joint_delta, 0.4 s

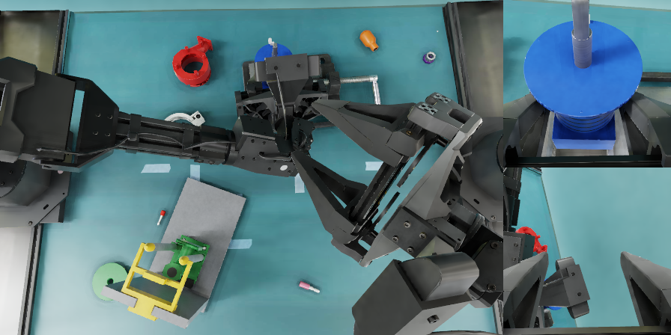R joints 33 -6 11 -75 77 37, -43 -49 375, 65 71 -26, 58 -24 78, 53. L joints -2 42 -16 62 83 -117, 168 -31 100, 88 8 -47, 10 -100 0, 48. Camera -142 2 673, 23 2 -97, -1 -100 -2

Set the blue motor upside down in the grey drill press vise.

R500500500500500500501 L500497505493503501488
